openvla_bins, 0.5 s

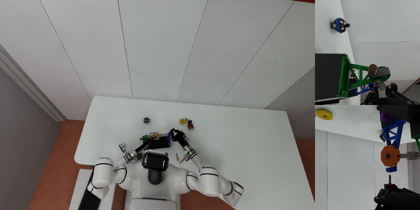R 104 173 1286, -59 -70 40, -80 50 -32, 11. L -39 251 1328, 80 -52 31, 4 -47 -88, 21. Camera 1423, 3 -51 -86

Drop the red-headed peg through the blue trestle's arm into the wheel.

128 128 128 128 128 128 0 133 124 130 128 128 128 0
